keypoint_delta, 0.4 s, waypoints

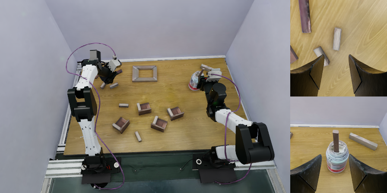R 314 754 597, -2 1 100, 100 -5 2, 50. L -247 860 679, 39 82 42, 57 14 -81, 45. Camera 970, -2 85 53, 100 2 0

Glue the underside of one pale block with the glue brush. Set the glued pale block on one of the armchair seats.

R500498500509497502500496499 L494529525494505487508508485
